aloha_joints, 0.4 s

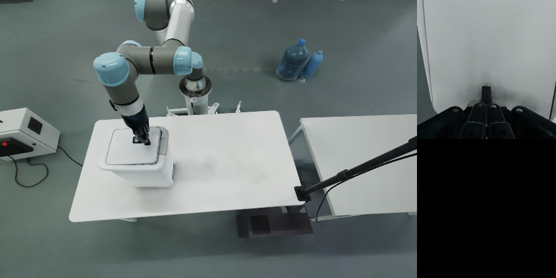R joints 113 -108 -67 -85 91 -271, 663 147 367, 16 8 -98, -89 -42 -18, 0. Camera 851 481 959, -44 -19 -88, -41 91 1
[1.981, -1.878, -1.169, -1.482, 1.591, -4.730, 0.00]

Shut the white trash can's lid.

[1.990, -1.874, -1.211, -1.449, 1.591, -4.721, 0.00]
